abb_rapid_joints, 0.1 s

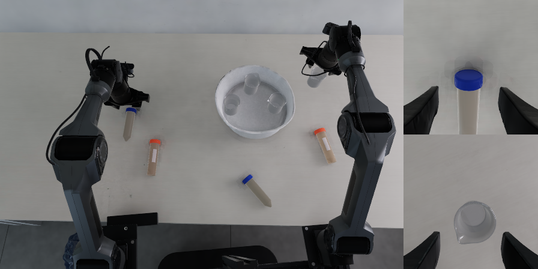R joints -5 134 -120 -5 67 27, 524 -371 109, 22 -13 -97, -51 -86 0, 60. L joints -5 130 -104 0 66 5, 462 259 66, 4 -1 -100, -17 -99 0, 61. Camera 4 37 959, 35 -1 -94, -7 -100 -2
T_ROB_R: MoveAbsJ [-5.3,134.2,-119.7,-5.2,67.1,26.5], vmax, fine, tool0;
T_ROB_R: g_MoveTo 59.8;
T_ROB_L: MoveAbsJ [-5.4,129.7,-103.6,-0.1,65.7,4.7], vmax, fine, tool0;
T_ROB_L: g_MoveTo 61.3;

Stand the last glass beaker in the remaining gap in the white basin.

T_ROB_R: MoveAbsJ [-5.8,135.1,-120.9,-4.6,68.3,26.4], vmax, fine, tool0;
T_ROB_R: g_MoveTo 59.3;
T_ROB_L: g_MoveTo 60.9;
